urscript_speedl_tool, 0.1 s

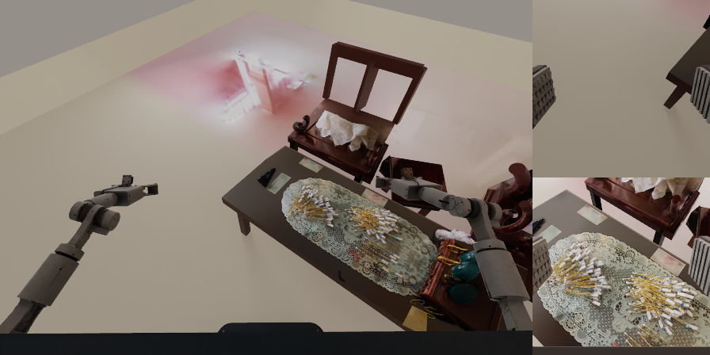R 427 718 545, -2 66 75, 100 1 2, 81. L -452 735 534, -3 69 72, 100 3 1, 81. Base. Camera 1232, -1 79 61, 100 1 0

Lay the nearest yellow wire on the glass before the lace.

speedl(in_tool([0.000, 0.000, 0.000, 0.00, 0.00, 0.00]), a=5) # right
rq_move(0) # right
speedl(in_tool([0.000, 0.000, 0.000, 0.00, 0.00, 0.00]), a=5) # left
rq_move(0) # left
set_base([0.049, -0.004, 0.09])
